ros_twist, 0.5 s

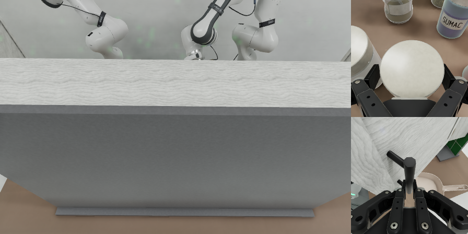R 374 -696 356, 26 71 -65, 94 -34 0, 16. L 290 136 87, 73 31 -61, 38 -92 -1, 88. Camera 1055 -30 879, -60 0 -80, -1 100 1

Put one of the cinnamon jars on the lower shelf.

right_twist: {linear: {x: 0.000, y: 0.000, z: 0.000}, angular: {x: 0.00, y: 0.00, z: 0.00}}
right_gripper: {position: 0.000}
left_twist: {linear: {x: 0.001, y: -0.001, z: 0.000}, angular: {x: 0.00, y: 0.00, z: 0.00}}
left_gripper: {position: 0.088}
